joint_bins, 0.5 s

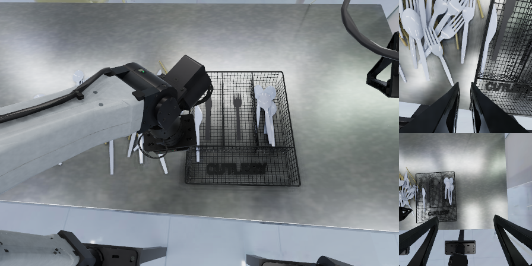R joints -13 76 98 -84 -7 -12, 271 -274 319, 49 1 -87, 1 -100 -1, 98. L joints -35 94 64 -54 -6 -46, 263 68 78, 15 2 -99, 19 -98 1, 22. Camera 62 -25 560, 43 8 -90, 8 -100 -5

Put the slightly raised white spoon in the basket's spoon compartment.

128 128 128 128 128 128 255 158 101 87 143 129 152 59
